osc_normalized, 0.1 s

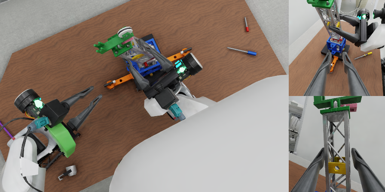R 330 -26 190, 86 29 41, 16 -93 32, 40. L 291 81 199, 31 -92 -26, -95 -32 -1, 19. Camera 151 45 817, 15 -8 -99, -45 -89 0

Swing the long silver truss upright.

[-0.003, -0.013, 0.004, 0.054, -0.006, -0.005, -1.00, 0.000, 0.000, 0.000, 0.000, 0.000, 0.000, 0.03]
